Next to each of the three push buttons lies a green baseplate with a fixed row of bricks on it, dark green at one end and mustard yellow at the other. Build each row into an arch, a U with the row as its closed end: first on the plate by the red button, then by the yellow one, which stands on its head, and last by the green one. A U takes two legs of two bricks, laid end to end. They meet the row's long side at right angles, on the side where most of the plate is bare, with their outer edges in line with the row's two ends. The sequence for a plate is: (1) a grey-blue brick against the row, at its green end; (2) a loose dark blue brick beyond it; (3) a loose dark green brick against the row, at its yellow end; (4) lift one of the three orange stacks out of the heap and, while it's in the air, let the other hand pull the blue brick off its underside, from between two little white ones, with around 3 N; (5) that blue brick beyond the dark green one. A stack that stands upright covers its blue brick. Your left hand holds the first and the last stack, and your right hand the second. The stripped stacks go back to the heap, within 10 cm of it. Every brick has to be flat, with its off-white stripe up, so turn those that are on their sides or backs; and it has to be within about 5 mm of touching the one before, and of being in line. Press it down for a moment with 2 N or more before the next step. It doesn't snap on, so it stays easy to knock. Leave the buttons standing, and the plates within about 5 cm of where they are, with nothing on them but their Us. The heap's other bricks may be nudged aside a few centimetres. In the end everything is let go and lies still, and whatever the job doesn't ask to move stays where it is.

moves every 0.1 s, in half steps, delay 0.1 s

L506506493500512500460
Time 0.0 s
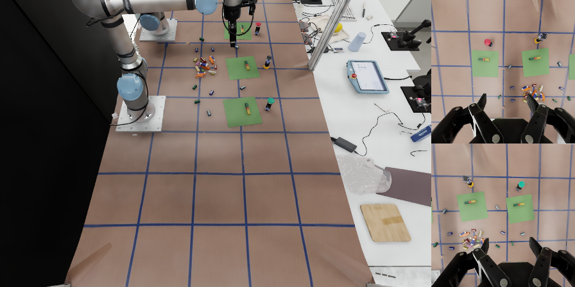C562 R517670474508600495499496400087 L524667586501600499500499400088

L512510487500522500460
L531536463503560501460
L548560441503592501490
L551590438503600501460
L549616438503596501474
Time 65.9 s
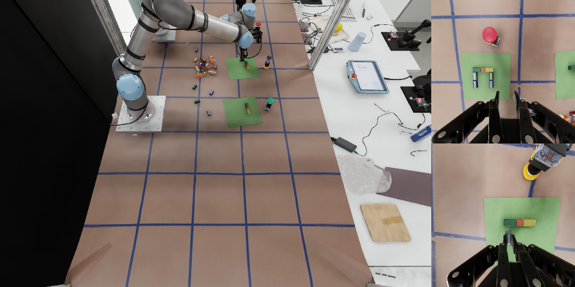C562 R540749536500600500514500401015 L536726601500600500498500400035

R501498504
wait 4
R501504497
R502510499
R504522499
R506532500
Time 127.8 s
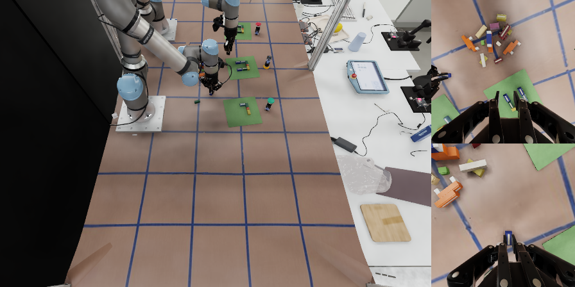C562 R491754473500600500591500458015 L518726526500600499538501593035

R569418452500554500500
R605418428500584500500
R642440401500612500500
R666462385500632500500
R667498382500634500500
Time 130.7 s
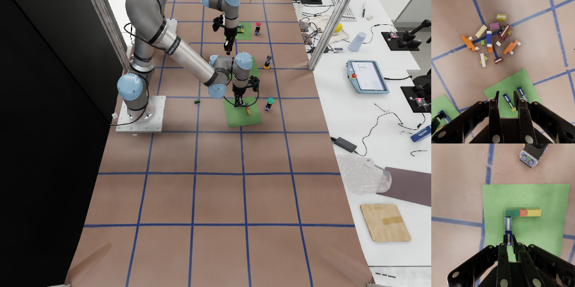C562 R528753448499600500514500401015 L518726526500600499538501593035

R501512502
R500512500
R498510501
R498510501
R496508501
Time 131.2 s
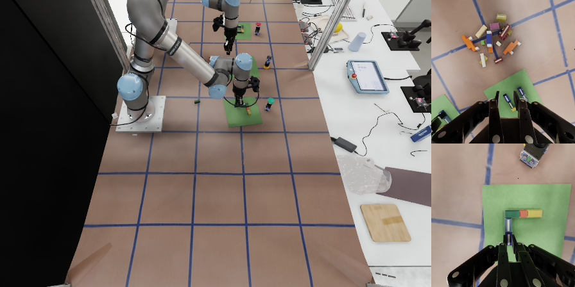C562 R529754448500600500514500401015 L518726526500600499538501593035

R496508501
R496506501
R496506501
R496506501
R496506501
R496506501
R496506501
R496506501
R496506501
R496506501
R496506501
R496506501
R496504501500500500512 L491506499501500504493
R496504501500500500512 L482510498505500507493
R496498501500500500512 L442534494513500527493
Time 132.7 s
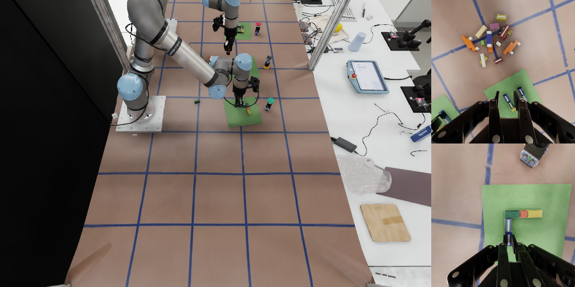C562 R529755448500600500514500401015 L517726526499600500538500593035

R496492501501498502512 L404556490519500544490
R486460503500488500500 L362582487527500565500
R475432503498478501500 L329598484532500578500
R439418508495446498500 L340592486531500574500
R404416511491416499500 L361578489527500565500
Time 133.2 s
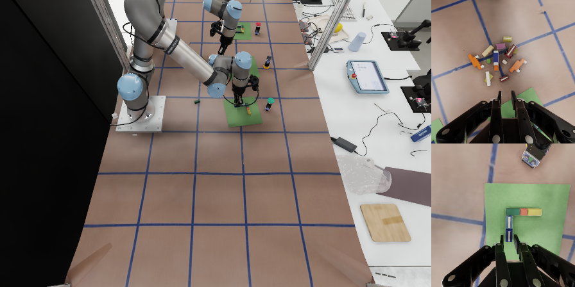C562 R527751449500600500518500402027 L503735525476596510538500593025

R363438516487382501519 L403554492519500544500
R336458520485358501519 L438534496513500527500
R318478523484342504519 L466518496506500515500
R310490524482334505519 L482510498503500507500
R305498523479330508506 L493506498
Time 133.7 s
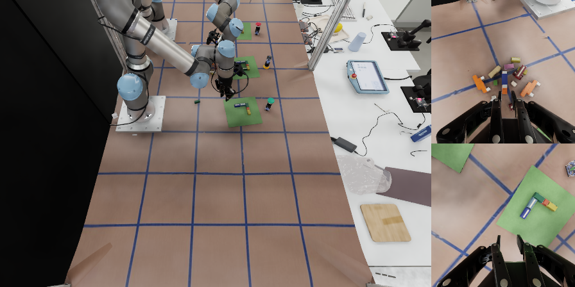C562 R505742452502600494577495436046 L488743524454587519538500593025

R304502524478330510500 L496504500
R317518521479342512500
R332532520480354514500
R373538515485390510500
R407538510488420509500
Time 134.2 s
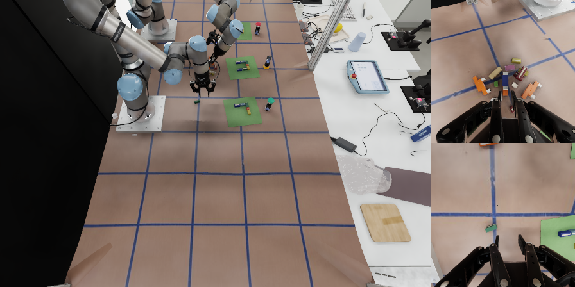C562 R477744455505599486599497514046 L488743524454587519538500593025

R444528504493450505500
R468520501494472502500
R483510500496486501500
R492506501498494501500
R496502500
